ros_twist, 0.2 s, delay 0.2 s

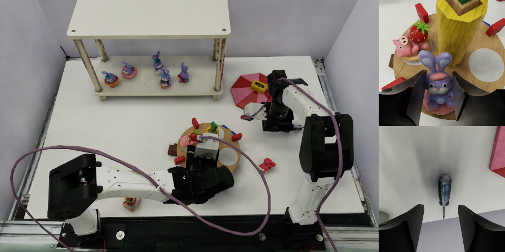R 381 -332 66, 16 -13 -98, 99 -1 16, 50. L 219 -33 126, 93 -10 -36, -12 -99 -4, 37. Camera -178 -6 942, 53 1 -85, 1 -100 -1

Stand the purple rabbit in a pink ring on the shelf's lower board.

right_twist: {linear: {x: 0.000, y: 0.000, z: 0.000}, angular: {x: 0.00, y: 0.00, z: 0.00}}
right_gripper: {position: 0.050}
left_twist: {linear: {x: 0.048, y: 0.104, z: 0.126}, angular: {x: -0.04, y: 0.04, z: -0.05}}
left_gripper: {position: 0.012}
